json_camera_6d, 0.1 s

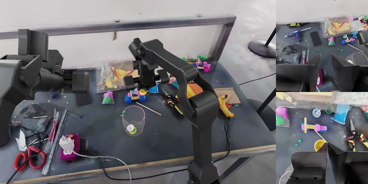R 34 -14 788, -1 51 86, 97 -20 13, 0. L -231 -25 568, 2 2 100, 100 1 -2, 22. Camera 699, 0 -67 -74
{"right": {"position": [0.034, -0.014, 0.788], "rotation": [-0.238, -0.835, 0.496, 0.971, -0.202, 0.126], "gripper": 0.000}, "left": {"position": [-0.231, -0.025, 0.568], "rotation": [0.012, -1.000, 0.019, 1.000, 0.012, -0.022], "gripper": 0.022}}

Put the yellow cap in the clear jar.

{"right": {"position": [-0.012, 0.050, 0.716], "rotation": [-0.488, -0.664, 0.567, 0.873, -0.374, 0.314], "gripper": 0.000}, "left": {"position": [-0.231, -0.025, 0.568], "rotation": [0.013, -1.000, 0.018, 1.000, 0.012, -0.022], "gripper": 0.022}}
